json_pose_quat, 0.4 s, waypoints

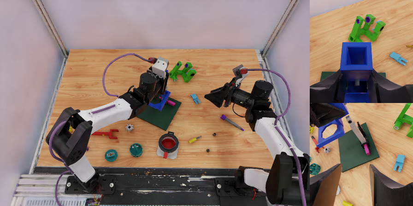R 322 -184 214, 60 78 -17, 68 -61 -40, 47. L 406 9 202, 87 -42 -27, -44 -90 -2, 30. Camera -172 22 954, 52 2 -86, 1 -100 -2
{"right": {"position": [0.322, -0.184, 0.214], "rotation": [0.398, -0.742, -0.186, -0.506], "gripper": 0.047}, "left": {"position": [0.406, 0.009, 0.202], "rotation": [0.128, 0.774, -0.186, 0.591], "gripper": 0.030}}

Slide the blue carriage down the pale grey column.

{"right": {"position": [0.321, -0.184, 0.214], "gripper": 0.048}, "left": {"position": [0.405, -0.002, 0.201], "rotation": [0.146, 0.768, -0.190, 0.594], "gripper": 0.016}}
